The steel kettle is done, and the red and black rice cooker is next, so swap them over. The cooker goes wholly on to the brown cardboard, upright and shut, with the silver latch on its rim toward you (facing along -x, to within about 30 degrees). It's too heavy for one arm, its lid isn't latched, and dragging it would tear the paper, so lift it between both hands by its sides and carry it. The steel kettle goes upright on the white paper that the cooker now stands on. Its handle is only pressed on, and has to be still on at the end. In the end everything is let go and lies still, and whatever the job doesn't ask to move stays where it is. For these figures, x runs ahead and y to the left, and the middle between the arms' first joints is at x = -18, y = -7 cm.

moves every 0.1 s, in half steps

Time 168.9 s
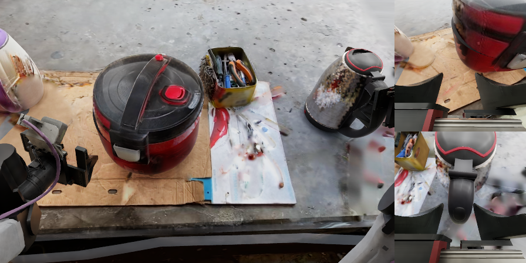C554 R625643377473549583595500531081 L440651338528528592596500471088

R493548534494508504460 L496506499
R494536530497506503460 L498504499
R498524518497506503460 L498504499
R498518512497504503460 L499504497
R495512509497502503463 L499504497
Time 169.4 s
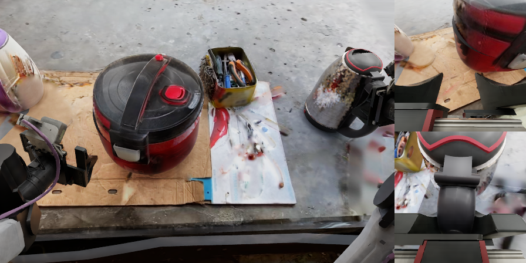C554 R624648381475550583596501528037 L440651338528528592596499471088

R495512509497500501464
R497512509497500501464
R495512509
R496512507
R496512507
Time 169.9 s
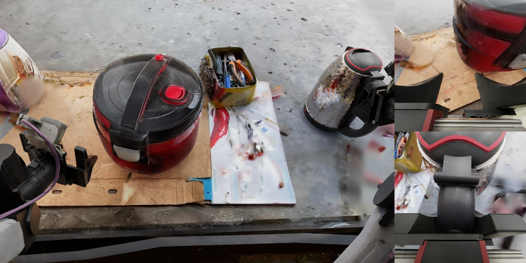C554 R624648381475550583596502528037 L440651338527528592596499472088

R496508507500500500490
R496504507
R496494507503500503490
R496484507506500502490
R494472506509500503490
R494460506511500504490
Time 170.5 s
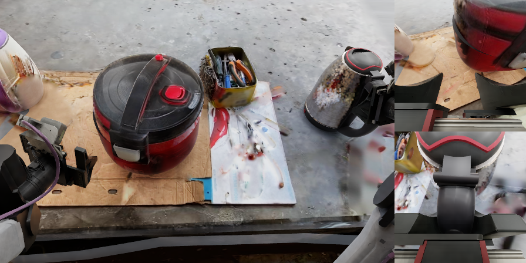C554 R624648381475549583596502527037 L440651338527528592596499472088

R494450504513500504490
R494438504518498504490
R495426503520498504490
R493416502522496503490
R494406498523496501490
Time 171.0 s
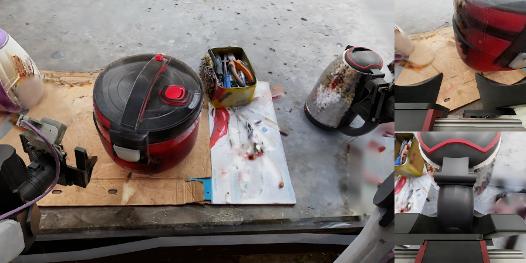C554 R624647382475547585597505525037 L440651338527528592596499472088

R491392497523494499490
R487378494524494497490
R485362493524494497490
R484344491525494496490
R485346493527494494490
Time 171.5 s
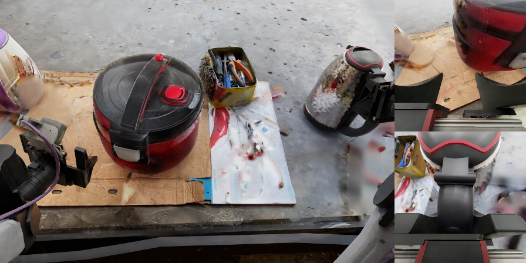C554 R623646381474548584597509524037 L440651338527528592596499472088

R491352497530494493490
R492356499531492489490
R492356499531492489490
R491358501531492489490
R491358501532492487490
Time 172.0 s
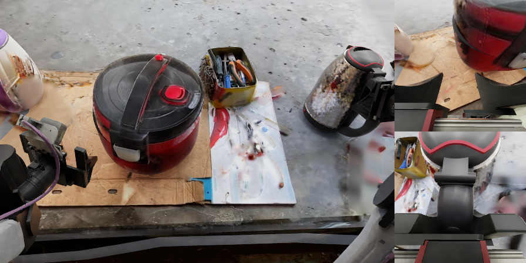C554 R623645381474549583597511524037 L440651338527528592596499472088

R490342499532492487490
R490342499532492487490
R492344499533492488490
R493348502534492486490
R493348502534492486490
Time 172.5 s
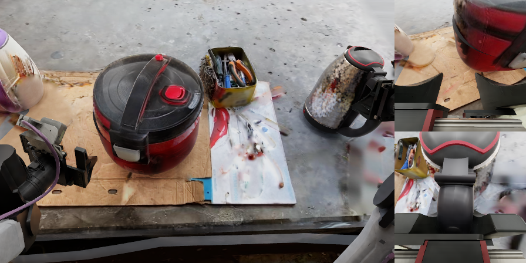C554 R622644380474550583596513523037 L440651338527528592596499472088

R493348502535492484490
R493348502535492484490
R494348500535492484490
R494350500534492486490
R494348500534492486490
R493348502535492484490
R493348502535492484490
R493348502535492484490
R494350500534492486490
R500500500500500500490
R500500500
hold
R502490501
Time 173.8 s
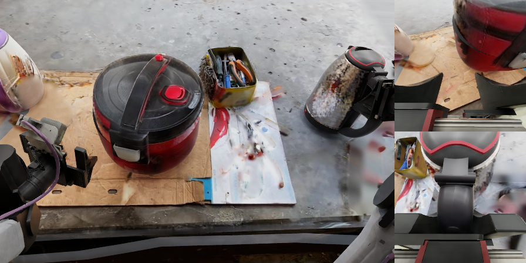C554 R623644380475550583597512522036 L440651338527528592596499472088

R502490501
R502486501506498500490
R503480499507498498490
R499468497511498497490
R497456497514496496490
R494442494516496495490
R489426490521494494490
R487410489525492494490
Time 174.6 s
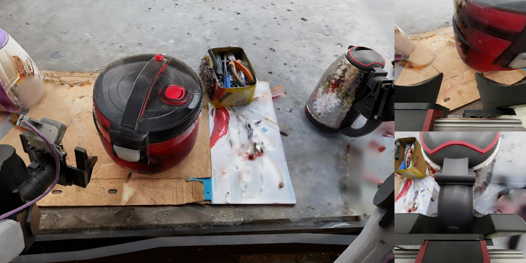C554 R623644381475549583597511522036 L440651338527528592596499472088

R481394487528492492490
R475380486530490493490
R474366483532490492490
R457364477533490490490
R444370471530490491490
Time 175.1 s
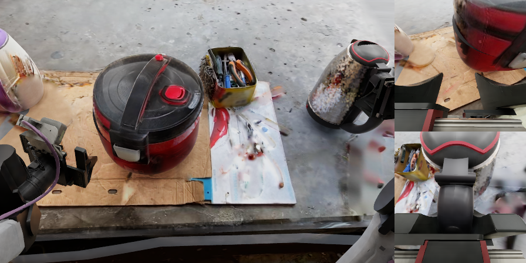C554 R621638379477545586597507523036 L440651338527528592596499472088

R422386462525492494490
R411402458523492495490
R421416470518492496490
R419422471518494496490
R418426469517496493490
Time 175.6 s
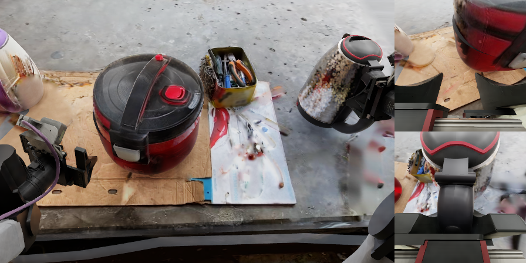C554 R610632374476541588597506524036 L440651338527528592596499472088

R435432468515498494490
R430428469517498493490
R425428467519498494490
R437434469517500493490
R430434469516498495490
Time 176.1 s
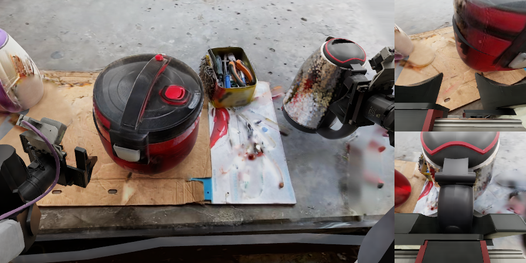C554 R596630367476542588597506523036 L440651338527528592596499472088

R427438467517500493490
R442442470515502492490
R439448469517500493490
R435456466517502493490
R426468457515504494490
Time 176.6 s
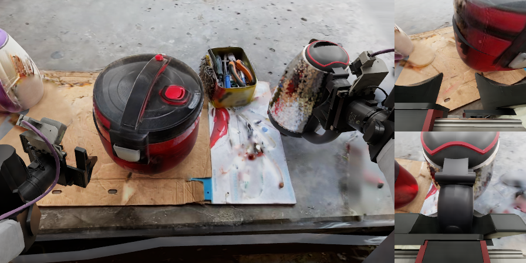C554 R583630361477542588597505523036 L440652338527528592596499472088

R422474455514504496490
R425476458516504495490
R432476458516506495490
R435480460516508495490
R437482462516508497490
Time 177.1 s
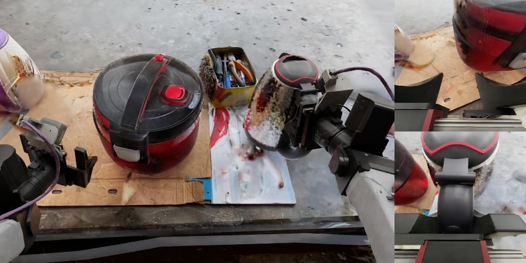C554 R567633353477542587597504524036 L440652338527528592596499472088

R446484467516508497490
R454488472516510497490
R473492480516510497490
R485498489516512497490
R496502494516510497490
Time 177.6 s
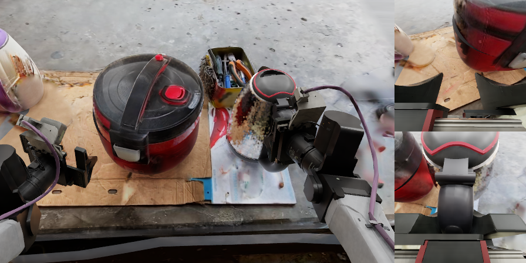C554 R555640347477543588597503523036 L440652338527528592596499472088

R499504497516510497490
R501502498516508497490
R500500500516506497490
R503500503516506497490
R505502504513506498490
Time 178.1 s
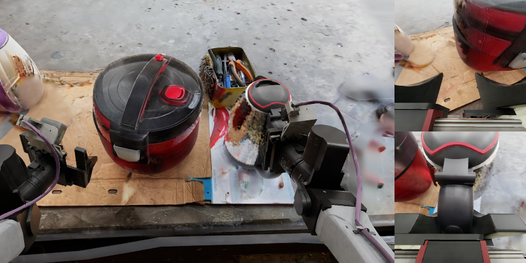C554 R554646346479541589598502522036 L440652338527528592596499472088

R504504506511504497490
R504508506509504497490
R505508504507504498490
R506512500505504497490
R507518498503504497490
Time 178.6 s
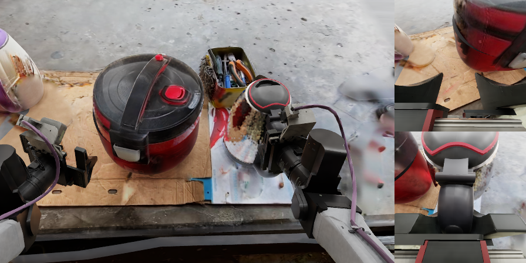C554 R554647347479537590598502521036 L440652338527528592596499472088

R507524498
R506524496
R506528494
R506534494
R507534492
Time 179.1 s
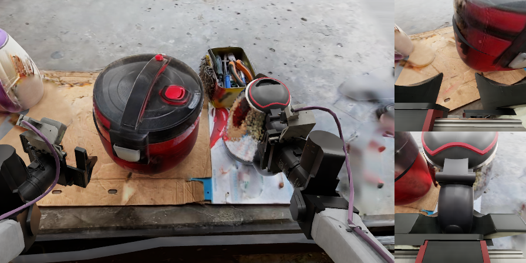C554 R554647348479534592598502521036 L440652338527528592596499472088

R508534490497504497490
R506534487495504496490
R506534487495504496490
R506534487493504496490
R506534487493504496490
R508532488493504496490
R506532487493504496490
R506532489493504496490
R508532490493504496490
R508532488493504496490
R506532487493504496490
R506532489495504496490
R508532490495504496490
R506534487493504496490
R506536487493504496490
R506538487491504495490
R506546487489504494490
R508554488485506493490
R506560487483506494490
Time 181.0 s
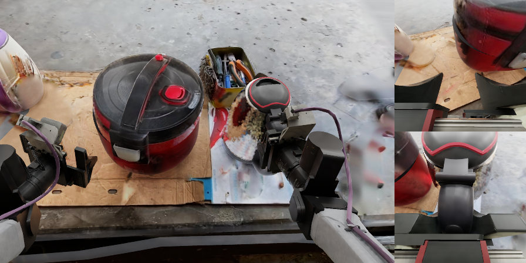C554 R554647348479533592598502521036 L440652338527528592596499472088

R506566487481506494490
R506566487481506494540
R508568484481506494540
R506566481481506494540
R511548480487506494514
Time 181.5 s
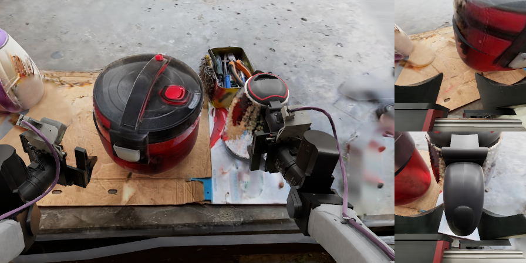C554 R553650349480536591598502521081 L440652338527528592596499472088

R511544480487506494509
R511544480487506494500
R511542474487506494500
R512540470489506494500
R514536456489504494500
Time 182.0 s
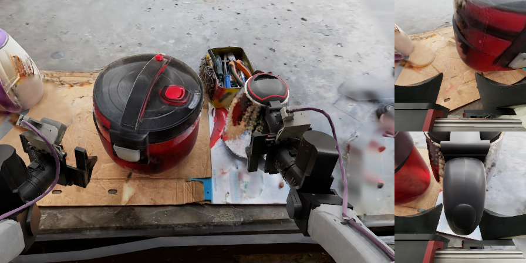C554 R553651348480538590598502521086 L440652338527528592596499472088

R518530445491504495500
R521524437492506493500
R521522435494504494500
R524522432493506496500
R525524430493504496500
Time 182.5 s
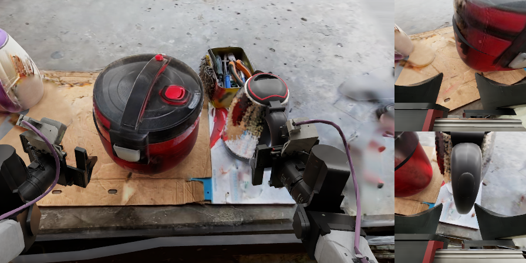C554 R555648338481538591598501520086 L440652338527528592596499472088

R524520428492504497500
R523516425492504497500
R518520447493502496500
R515520454493502496500
R516528453489502496500
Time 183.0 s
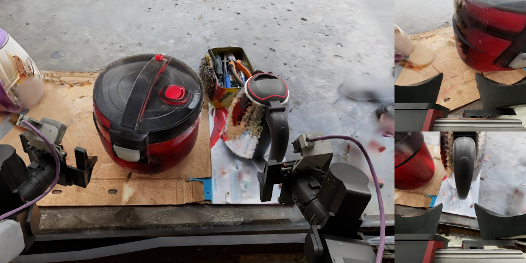C554 R557645327481539590598501520086 L440652338527528592596499472088

R516518453492502497500
R514512465
R512514470495502496500
R513516475495502496500
R514514477495502496500
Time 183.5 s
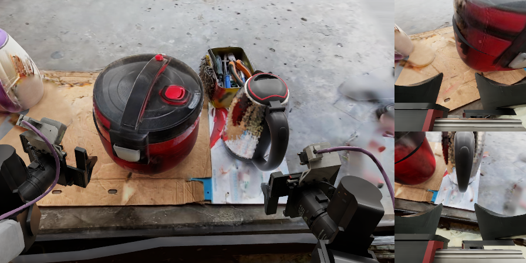C554 R558644321481539590598501520086 L440652338527528592596499472088

R513510479
R511508480
R511506487
R512504489
R512504489
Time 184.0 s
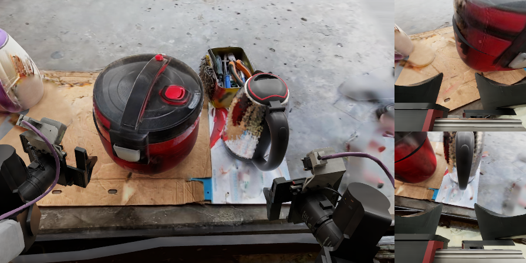C554 R559643318481539590598501521086 L440652338527528592596499472088

R511506493
R510508495
R511510497497504497500
R512512496497504497500
R512512496497506497500
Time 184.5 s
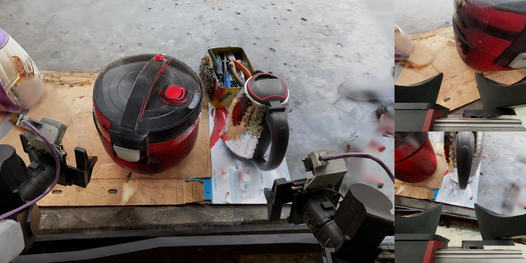C554 R559642318480539590598501521086 L440652338527528592596499472088

R511512497497506497500
R511514497496506499500
R511514497494506498500
R511514497494506498500
R511514497494506498500
R511516497494506498500
R511516497494506498500
R511516497496504499500
R511516497496506499500
R509516497494504498500
R508516496494504498500
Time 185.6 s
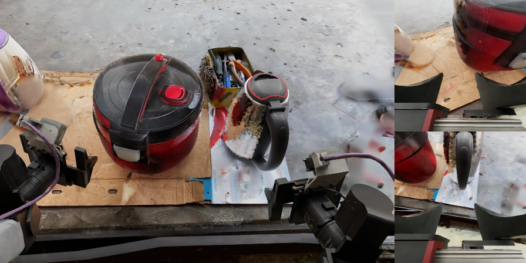C554 R559642318481538590598501520086 L440652338527528592596499472088

R508516496496504499500
R509514497497504497500
R509514497496504499500
R509514497496504499500
R507514498497504497500
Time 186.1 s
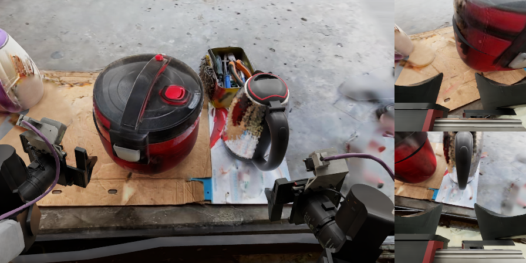C554 R559642318481538590598501520086 L440652338527528592596499472088

R507514498
R508514496496504499500
R509514497496504499500
R509514497496504499500
R507514498
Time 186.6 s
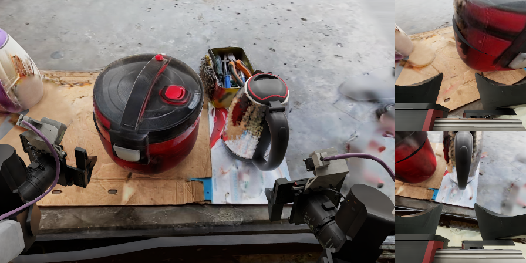C554 R559642318481538590598501520086 L440652338527528592596499472088

R507514498
R507514498
R507514498
done
